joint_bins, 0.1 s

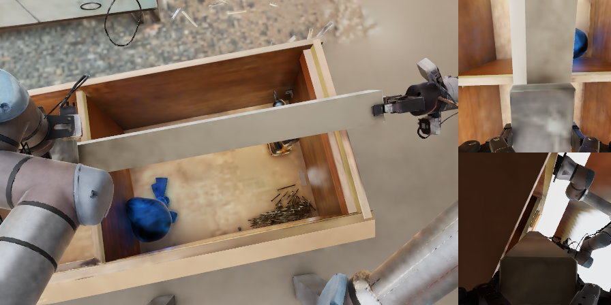R joints 45 -40 85 -48 -46 -111, 520 -376 454, -3 100 -4, -40 2 92, 78. L joints 71 -82 115 -117 -77 -110, 503 347 507, -1 25 -97, -100 -2 1, 68. Camera 292 -15 1229, 21 -3 -98, -14 -99 0

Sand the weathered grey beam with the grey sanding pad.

127 127 131 127 127 109 141 127 126 130 128 128 127 139
